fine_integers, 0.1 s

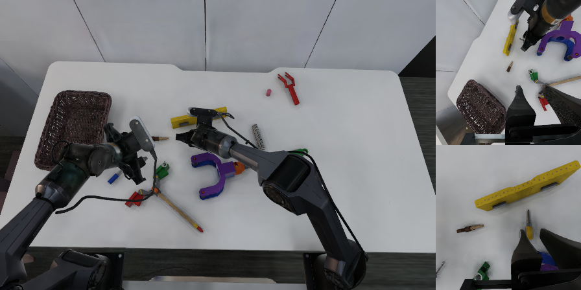R 397 42 48, 40 7 -91, -5 -99 -9, 33. L 288 208 203, 45 -20 -87, -80 -52 -30, 46. Camera -9 15 903, 41 -3 -91, -1 -100 3
39688,4244,4818,-29936,1045,-6191,3299,28774,20845,20264,-25714,15104,-7879,4643

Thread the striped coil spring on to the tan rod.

39336,3999,5129,-30160,1099,-6086,3380,26225,19795,20045,-21753,19301,-7160,4648
